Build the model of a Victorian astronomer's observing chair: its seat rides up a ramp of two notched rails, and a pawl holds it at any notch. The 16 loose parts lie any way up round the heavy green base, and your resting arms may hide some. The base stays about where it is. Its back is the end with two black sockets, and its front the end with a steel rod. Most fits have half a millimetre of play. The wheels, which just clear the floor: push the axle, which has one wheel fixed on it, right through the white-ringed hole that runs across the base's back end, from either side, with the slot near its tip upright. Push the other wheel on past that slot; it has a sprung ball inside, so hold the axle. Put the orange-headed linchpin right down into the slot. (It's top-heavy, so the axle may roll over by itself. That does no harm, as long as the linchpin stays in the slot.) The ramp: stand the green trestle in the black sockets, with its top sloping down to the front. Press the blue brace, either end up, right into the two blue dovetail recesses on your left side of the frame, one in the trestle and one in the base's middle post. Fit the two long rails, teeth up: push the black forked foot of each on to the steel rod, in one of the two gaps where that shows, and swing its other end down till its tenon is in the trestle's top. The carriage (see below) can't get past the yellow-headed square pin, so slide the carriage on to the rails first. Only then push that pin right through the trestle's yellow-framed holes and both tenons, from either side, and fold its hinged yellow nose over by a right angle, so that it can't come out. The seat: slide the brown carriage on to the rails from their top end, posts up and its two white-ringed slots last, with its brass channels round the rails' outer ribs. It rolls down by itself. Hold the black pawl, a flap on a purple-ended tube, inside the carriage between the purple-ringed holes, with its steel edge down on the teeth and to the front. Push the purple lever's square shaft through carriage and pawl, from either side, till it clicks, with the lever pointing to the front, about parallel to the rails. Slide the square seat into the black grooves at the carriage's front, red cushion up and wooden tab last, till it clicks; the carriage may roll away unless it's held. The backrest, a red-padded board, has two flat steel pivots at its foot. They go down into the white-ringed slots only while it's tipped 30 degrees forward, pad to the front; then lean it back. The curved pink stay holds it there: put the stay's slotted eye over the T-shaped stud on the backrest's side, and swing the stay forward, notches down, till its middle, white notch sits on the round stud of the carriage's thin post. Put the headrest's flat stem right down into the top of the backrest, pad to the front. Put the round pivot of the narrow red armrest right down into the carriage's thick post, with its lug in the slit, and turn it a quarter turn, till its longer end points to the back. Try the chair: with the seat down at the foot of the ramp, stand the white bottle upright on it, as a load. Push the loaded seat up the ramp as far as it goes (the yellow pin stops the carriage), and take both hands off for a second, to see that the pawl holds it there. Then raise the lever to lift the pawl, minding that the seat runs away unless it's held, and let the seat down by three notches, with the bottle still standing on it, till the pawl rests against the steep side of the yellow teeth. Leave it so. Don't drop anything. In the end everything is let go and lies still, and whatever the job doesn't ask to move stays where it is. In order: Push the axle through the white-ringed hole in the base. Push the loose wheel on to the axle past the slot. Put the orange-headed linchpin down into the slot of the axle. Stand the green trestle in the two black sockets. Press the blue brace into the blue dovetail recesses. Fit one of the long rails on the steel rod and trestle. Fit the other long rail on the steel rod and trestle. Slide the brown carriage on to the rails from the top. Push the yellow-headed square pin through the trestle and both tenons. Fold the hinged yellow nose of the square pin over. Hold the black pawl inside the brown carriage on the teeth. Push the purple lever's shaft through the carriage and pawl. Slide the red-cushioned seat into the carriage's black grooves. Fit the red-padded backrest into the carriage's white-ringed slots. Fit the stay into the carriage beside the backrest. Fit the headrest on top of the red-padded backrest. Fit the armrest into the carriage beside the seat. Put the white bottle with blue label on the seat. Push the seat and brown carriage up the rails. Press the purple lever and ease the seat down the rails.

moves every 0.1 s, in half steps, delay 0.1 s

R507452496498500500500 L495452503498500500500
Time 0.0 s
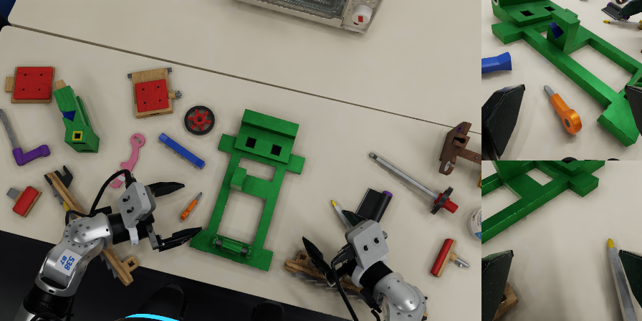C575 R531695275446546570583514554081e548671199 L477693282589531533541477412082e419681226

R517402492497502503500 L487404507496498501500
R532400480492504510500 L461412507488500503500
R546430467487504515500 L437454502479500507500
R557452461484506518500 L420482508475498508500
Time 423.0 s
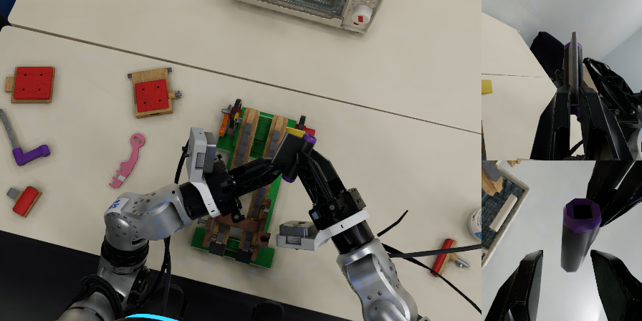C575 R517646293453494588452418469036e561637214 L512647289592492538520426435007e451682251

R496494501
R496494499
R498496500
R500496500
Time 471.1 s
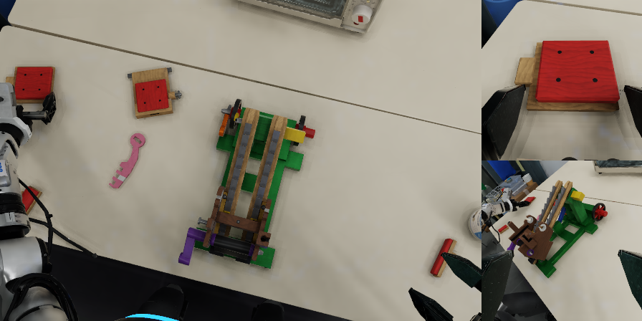C575 R556648255433525570572546552081e553619197 L398699335499550586600500502081e419664256

hold
hold
L504500501
hold
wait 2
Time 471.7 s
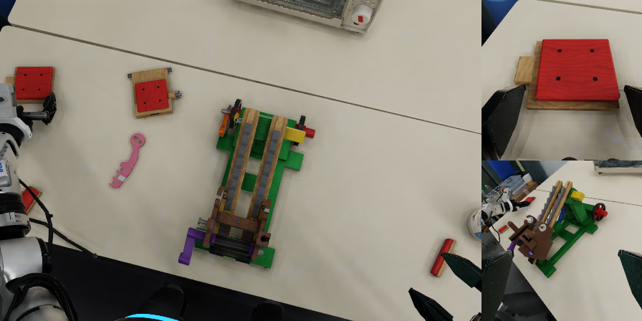C575 R556648255433525570572546552081e553619197 L399699335499550586600500502081e419664256

hold
L502502502
L504504501
L504504501
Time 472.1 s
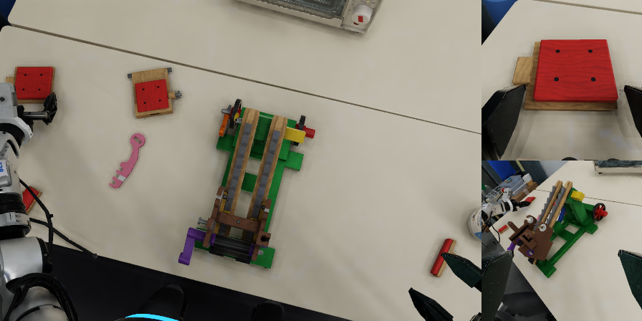C575 R556648255433525570572546552081e553619197 L399699335499551586600499501081e419664256

hold
hold
hold
L500500500500500500460
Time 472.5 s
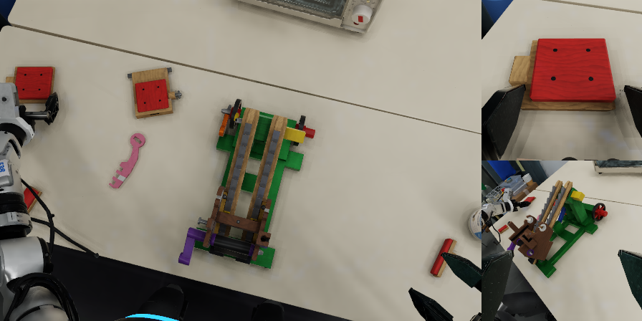C575 R556648255433525570572546552081e553619197 L399700335499551586600499501081e419664256

L500500500500500500460
L500490500500500500460
L500480498500500500460
L498460498500500500460
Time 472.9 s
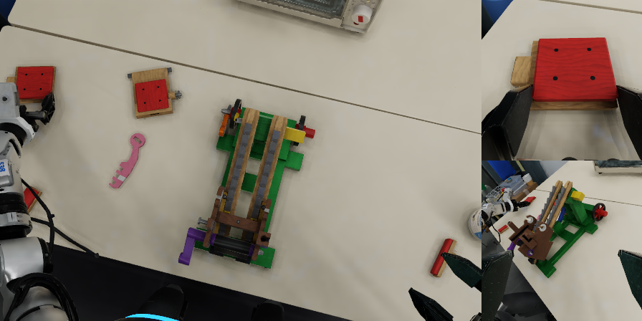C575 R556648255433525570572546552081e553619197 L400699335499552586600500501066e418664256

L496440501502500500460
L498454502
L500476500
L498492500
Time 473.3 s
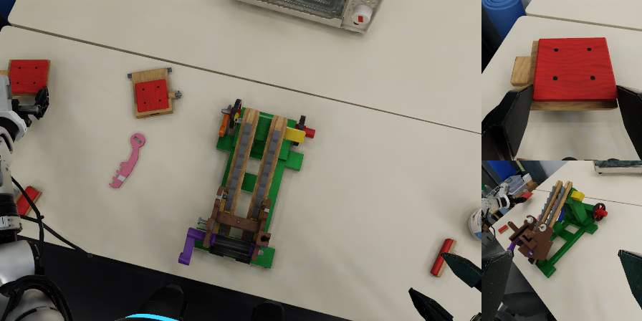C575 R556648255433525570572546552081e553619197 L400693335500552586600501500066e416663254

L496492499
L494492499
L494492501
L494492501
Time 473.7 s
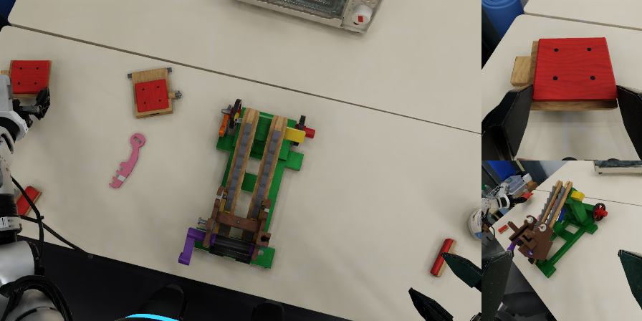C575 R556648255433525570572546552081e553619197 L400693335500552586600500500066e416663254

L492494502
L494492501
L494492501
L494492501
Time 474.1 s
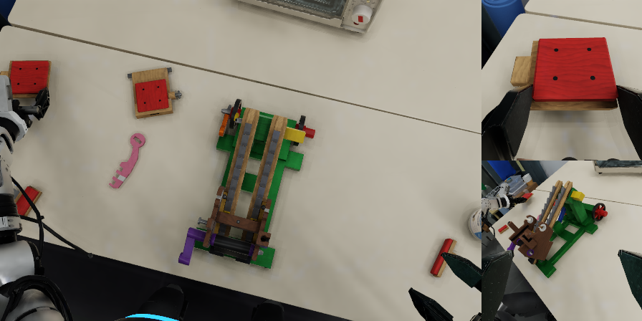C575 R556648255433525570572546552081e553619197 L400693335499552585600500500066e416663254

L496492501
L496492501
L494492501
L494492501
L494492501
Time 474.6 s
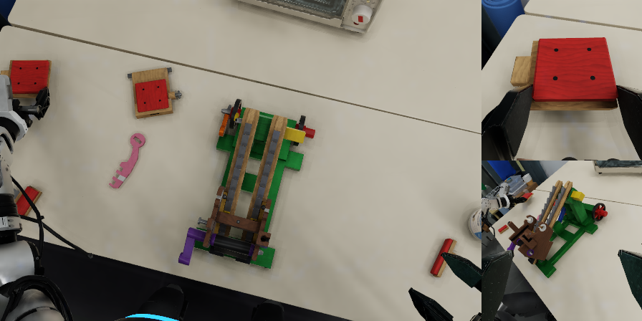C575 R556648255433525570572546552081e553619197 L400693335499552585600500501066e416663254

L494492501
L494492501
L494492501
L494492501
L494492501
L494494501
L496492501
L496492501
L497492503
L496494501
L496494501
L496494501
L496494501
R489504505498494500500 L506478509507504503490
R479508509496488501500 L516462517514510507490
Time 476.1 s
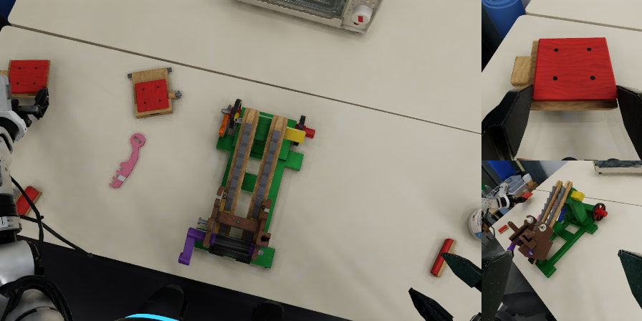C575 R555648255432525569571546553081e553619197 L400692335499551586600500500066e416663254

R472512512496484499500 L524450525519516510490
R470518511493482495500 L527446527519518512490
R461532509488476492474 L535442527520520516490
R451546509486468491474 L545438525523524519490
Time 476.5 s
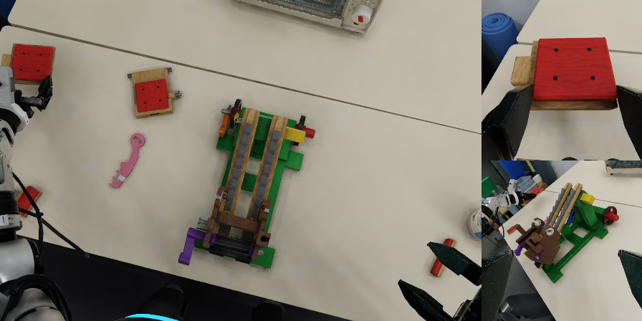C575 R550648259426521564565549558070e554620199 L405684339506543590599506491066e417662255

R461548501485472487485 L537448520520520514490
R459556493482470482500 L540446515520522516490
R453560492482466482500 L547442516522524518490
R459556491483468481500 L542448513520520514490
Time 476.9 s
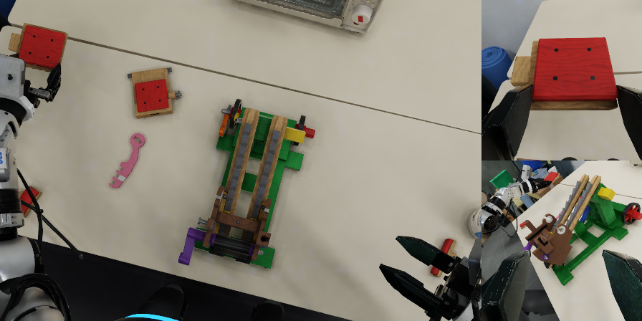C575 R542653261417521552555553565055e557623203 L413676343516533593596517478066e417662256

R457556489487468480500 L543448511520520514490
R450558489490466482500 L553444507522524516490
R456552487492468481500 L543450507520520514490
R455552483496468482500 L546448502520520516490
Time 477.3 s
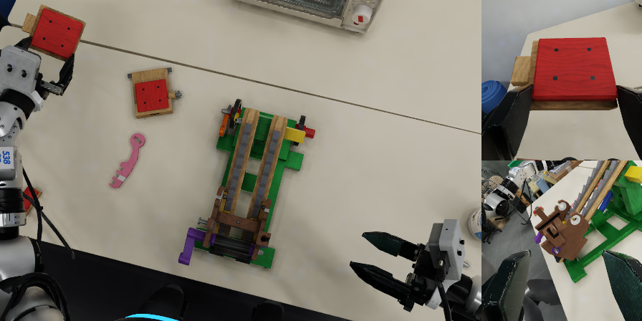C575 R534658262411521540545556570055e558626207 L422668344526525593590528468066e417661256

R447556481498464482500 L553446500520522518490
R455552481500466484500 L545452500518520514490
R452550480504466483500 L547454498520520514490
R444552478511466485500 L554450492522524516490
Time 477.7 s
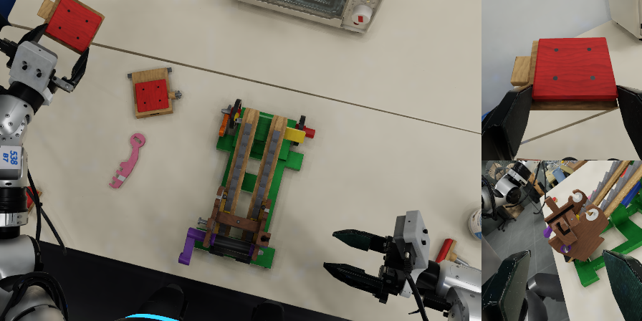C575 R526662262406519529535555575055e559629211 L430662344535519592583539460066e417660257

R452548478509470484500 L546456494520520514490
R454542480517474486500 L547454489520520514490
R450540480526478486500 L554452486522522518490
R458534479521480485500 L544458488519518512490
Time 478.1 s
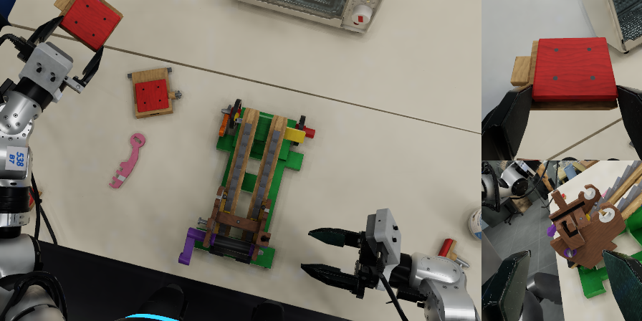C575 R517666262404515523528550582055e560632213 L439655342547513588573551454066e417660257

R469526482525486484500 L548458485520520514490
R475524487529492483500 L555456479522522518490
R480522484525490484500 L543464482518518514490
R480516484527492482500 L545464480520520514490
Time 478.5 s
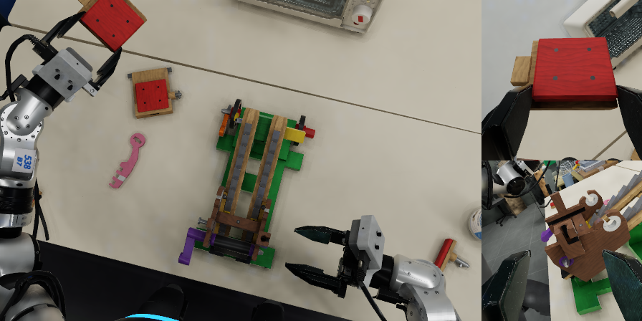C575 R514668263405512529531539587055e560634214 L449650339557509582561562451066e417659258

R480514486531494481500 L552462474522522516490
R482514482525492482500 L542466478517518513490
R480508482526492480500 L543468474518518514490
R478504482530492477500 L550466468522522518490
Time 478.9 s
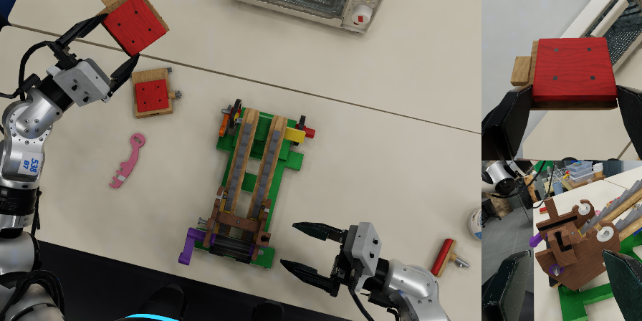C575 R513667265408510537538528588055e560634213 L456646335565507575550571450066e417658258

R476498483535494476500 L563464459528528522490
R476494483537494475500 L562466455528528522490
R478490482537496475500 L559472452528526524490
R478488482538496477500 L558474450528526524490
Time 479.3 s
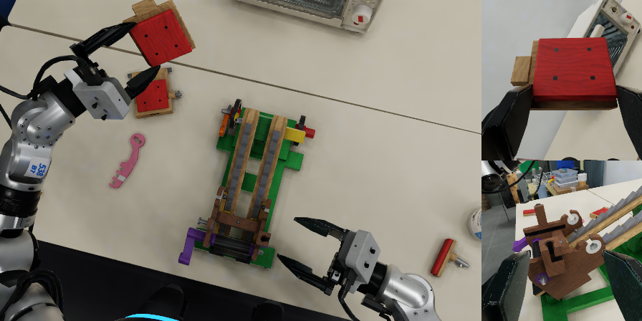C575 R513665267412510546547511587055e560633211 L468642327577507564529584455066e417657259

R480488482538498477500 L556478448528526524490
R482486482537498475500 L552480447528526522490
R483484481535498476500 L547486446528526524490
R483484479534500476500 L545488447528526524490
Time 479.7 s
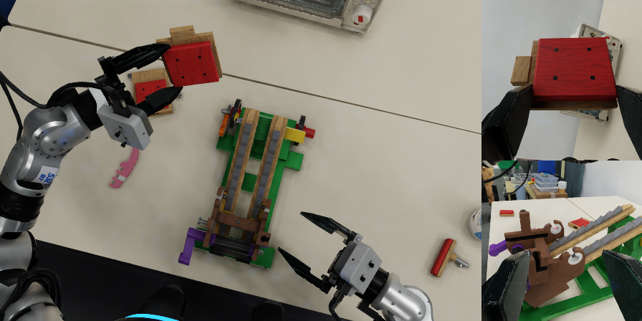C575 R515661269419508558558492581055e560631209 L478640317585511551508594466066e417655259

R485484479532502476500 L543492447528524524490
R485482477531502475500 L541494448528522524490
R478490474522492481500 L537498447528522524490
R471500472513484485500 L533500447530522524490
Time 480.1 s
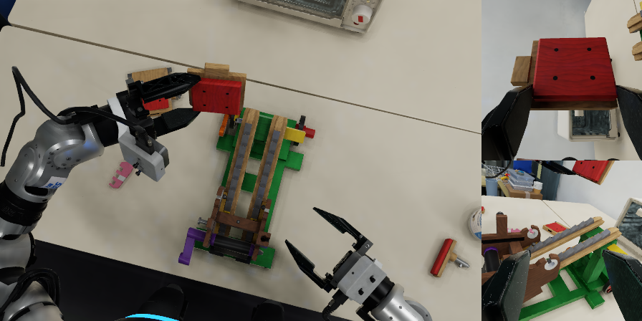C575 R517657269427506569566476572055e559629207 L486640307590519539488598481066e417654260

R469506472508480488500 L529504448530522524490
R469510472505480487500 L528506451530520524490
R469510472505480487500 L524508453530520524490
R469510472505480487500 L520510454530518524490
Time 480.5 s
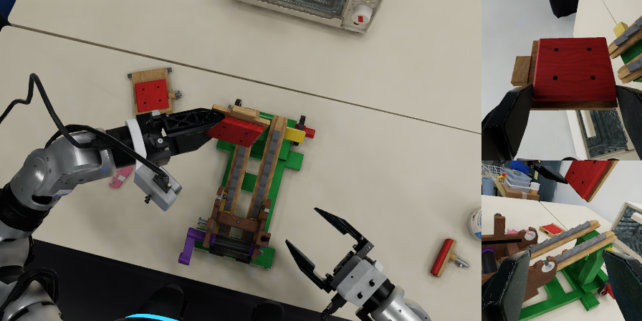C575 R517657270428505569566475571055e559628206 L492643297591527530471596502066e417652260

R469510472505480487500 L517512457530518524490
R469510472506480488500 L515514458532518524490
R471510474506480488500 L514514462532518524490
R471510474506480488500 L511516465532516524490
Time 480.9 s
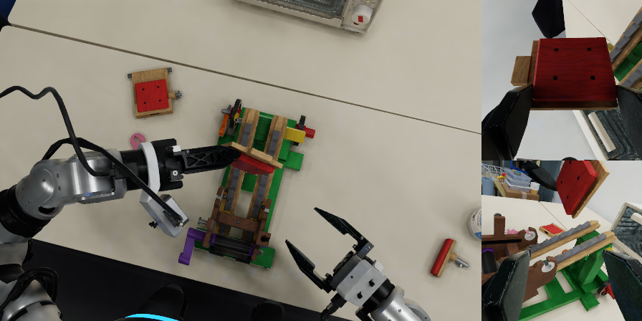C575 R517657270427504569566476571055e559628206 L495646288590537524457587524066e417651261

R471510474505482487500 L507518468532514524490
R469510472505480487500 L506518470532514524490
R469510472503480487500 L502508483523508513490e507504505
R471510472503480487500 L501508487521506512490e507506505
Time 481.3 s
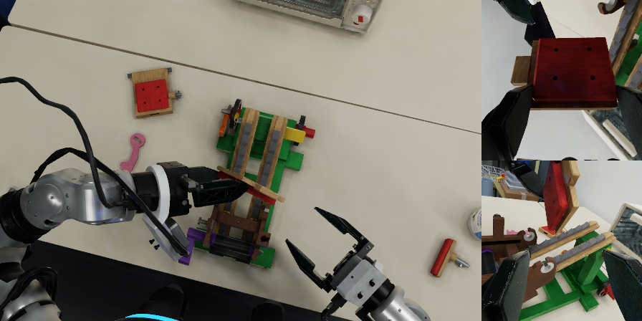C575 R517657270428504569566475571055e559628206 L496651281586546522449574544066e418649261

R469510472505480487500 L500506490521506510490
R471510474505482487500 L500504492521506512490
R471510474505482487500 L501500496514504507490
R469510472505480487500 L502502498513502505490
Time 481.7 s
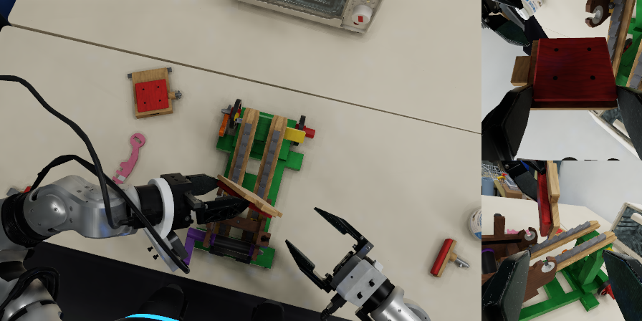C575 R517657270428504569566475571055e559628206 L496653279583550524446564554066e418650262

R469510472505480487500 L502504498513504505490
R471510472505480487500 L499504496516504507490
R471510472505480487500 L499504496516504509490
R471510472503480487500 L500500500513502505490
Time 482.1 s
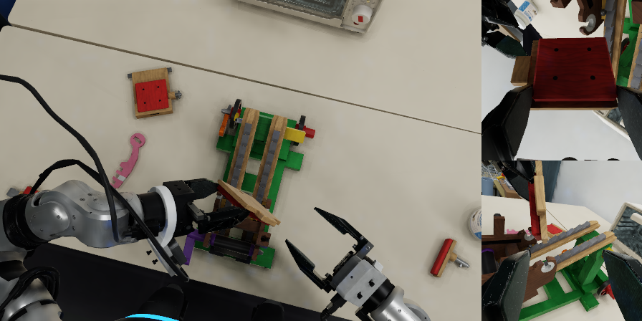C575 R517657270428505569566475571055e559628206 L496655276581553525445556562066e419649262

R471510472503480487500 L501498504509500502490
R469510472505480487500 L501496506
R471510474506482488500 L502494508
R471510474506482488500 L502492508
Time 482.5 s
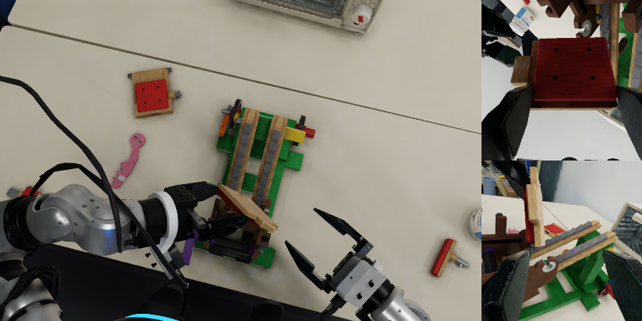C575 R517657270428505569566475571055e559628206 L496655276580554526444552564066e419649262

R469510472505480487500 L502492508
R469510472505480487500 L502492510
R469510472503480487500 L502492510
R470510474503480487500 L502492510
R470510474505480487500 L502492508
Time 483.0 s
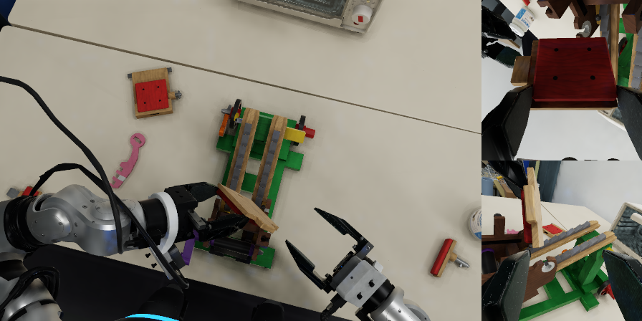C575 R517657269428505569566475571055e559628206 L496655276580554526444552565066e419649262

R471508474506480488500 L502492508
R471508474506480488500 L502492508
R471508474506480488500 L502492510
R471508474506482488500 L500492510
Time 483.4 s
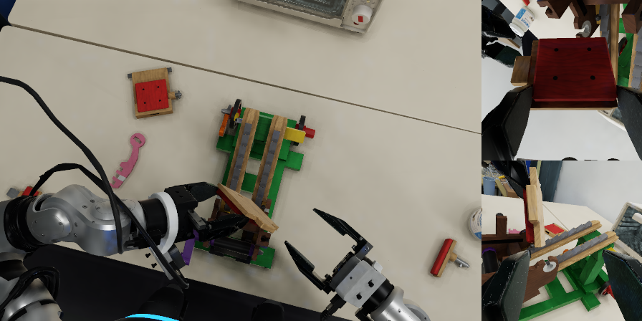C575 R517657269427505568565475571055e559628206 L496655276580554526445552565066e419649262

R471508474505482487500 L500492508
R471510474505482487500 L500492508
R469510472505480487500 L500492508
R470510474505480487500 L500492508
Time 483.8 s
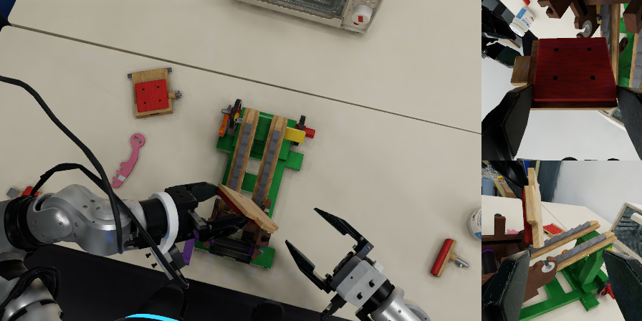C575 R517657269428505569566475571055e559628206 L496655276580554526444552565066e419649262

R470510474505480487500 L500492508
R469510472505480487500 L500492508
R469510472505480487500 L500492508
R470510474506480488500 L500492508
R470510474506480488500 L501494506
R471510474503480487500 L500496502
